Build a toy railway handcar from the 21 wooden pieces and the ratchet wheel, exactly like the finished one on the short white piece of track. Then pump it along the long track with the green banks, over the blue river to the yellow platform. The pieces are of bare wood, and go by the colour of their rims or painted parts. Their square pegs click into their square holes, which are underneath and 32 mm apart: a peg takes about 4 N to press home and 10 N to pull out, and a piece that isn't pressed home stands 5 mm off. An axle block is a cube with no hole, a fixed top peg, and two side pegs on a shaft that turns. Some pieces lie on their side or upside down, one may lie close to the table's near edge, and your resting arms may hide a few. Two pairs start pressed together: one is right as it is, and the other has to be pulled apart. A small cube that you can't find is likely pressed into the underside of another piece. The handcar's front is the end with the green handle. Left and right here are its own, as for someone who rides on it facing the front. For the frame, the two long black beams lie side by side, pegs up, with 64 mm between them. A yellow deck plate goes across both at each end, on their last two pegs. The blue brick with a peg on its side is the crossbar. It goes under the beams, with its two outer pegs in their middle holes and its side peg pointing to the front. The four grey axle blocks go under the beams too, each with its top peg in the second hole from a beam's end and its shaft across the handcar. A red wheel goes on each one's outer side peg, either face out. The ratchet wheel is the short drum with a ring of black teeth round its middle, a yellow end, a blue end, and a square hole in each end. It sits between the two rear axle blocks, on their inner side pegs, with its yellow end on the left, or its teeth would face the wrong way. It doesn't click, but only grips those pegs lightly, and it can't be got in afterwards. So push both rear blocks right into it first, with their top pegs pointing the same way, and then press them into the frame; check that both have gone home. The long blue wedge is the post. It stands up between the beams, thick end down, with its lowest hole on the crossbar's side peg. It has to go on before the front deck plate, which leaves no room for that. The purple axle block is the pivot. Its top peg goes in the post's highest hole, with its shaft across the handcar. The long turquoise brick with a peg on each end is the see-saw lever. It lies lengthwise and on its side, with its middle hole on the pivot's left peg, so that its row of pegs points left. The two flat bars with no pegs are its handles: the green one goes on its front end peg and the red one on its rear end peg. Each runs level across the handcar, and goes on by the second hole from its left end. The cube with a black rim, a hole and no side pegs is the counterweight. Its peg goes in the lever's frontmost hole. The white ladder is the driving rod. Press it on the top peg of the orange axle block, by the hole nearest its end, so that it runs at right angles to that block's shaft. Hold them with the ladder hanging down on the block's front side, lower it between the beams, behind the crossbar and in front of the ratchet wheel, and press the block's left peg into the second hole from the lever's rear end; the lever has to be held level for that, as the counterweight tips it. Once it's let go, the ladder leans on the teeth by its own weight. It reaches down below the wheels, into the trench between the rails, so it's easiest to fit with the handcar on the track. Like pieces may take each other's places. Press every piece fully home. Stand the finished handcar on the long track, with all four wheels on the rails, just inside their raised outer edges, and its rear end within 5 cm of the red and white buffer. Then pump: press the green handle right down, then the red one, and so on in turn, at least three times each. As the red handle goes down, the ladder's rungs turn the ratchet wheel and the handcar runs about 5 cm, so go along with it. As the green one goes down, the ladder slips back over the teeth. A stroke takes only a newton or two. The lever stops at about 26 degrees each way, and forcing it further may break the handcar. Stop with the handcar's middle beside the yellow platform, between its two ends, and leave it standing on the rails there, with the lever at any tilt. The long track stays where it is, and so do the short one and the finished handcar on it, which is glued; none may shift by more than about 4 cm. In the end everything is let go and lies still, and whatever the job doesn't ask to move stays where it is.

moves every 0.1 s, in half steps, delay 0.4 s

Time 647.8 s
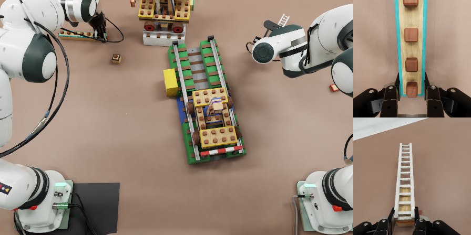C569 R608750437537570561585501447032e612616328 L414759451501600499509500600032e399636347

R486410470492498500490 L512428486
R474380444486494500490 L520412464498502500490
R470376420482492498490 L528422438498504500490
R474380402482492496490 L532438416496506500490
R484394394480494494490 L532456398496506502490
R496418408484496494490 L520470406496506502490
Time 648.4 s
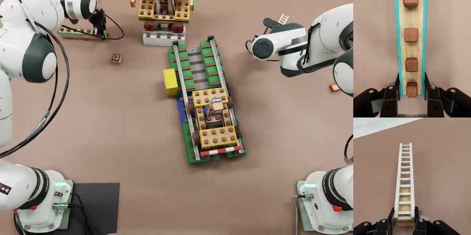C569 R606747436537573558585500447032e613614327 L415754453501600501509499600032e399634346

R496424410484496494490 L518474408498506502490
R494426410484494496490 L520472410500506502490
R490424406480494494490 L522470406500506502490
R496428418484494494490 L518470416500506502490
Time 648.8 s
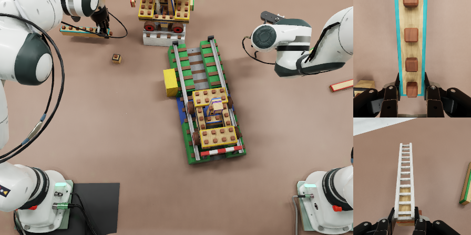C569 R598734427533579551587495451032e618605317 L422746447502600500511500599032e401627341

R496424416484494494490 L520472414500506502490
R494424412484494496490 L520474414502508502490
R490420404482494496490 L524476410502508502490
R494428416486494496490 L520478418502506502490
